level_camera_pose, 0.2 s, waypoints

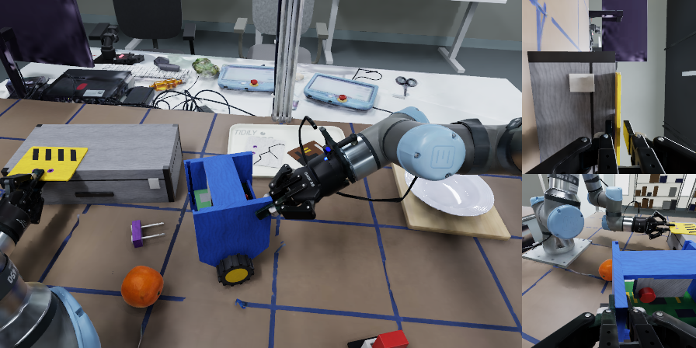R 20 463 435, -85 46 -25, -28 1 96, 13. L -481 528 577, -1 0 100, 0 -100 0, 18. Camera 642, 3 65 76, 100 -4 0
R505616359415546475472501596013 L380632394499500600500400500018

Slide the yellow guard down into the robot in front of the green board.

R505616359415546475472501596000 L380631394499500600500400500000
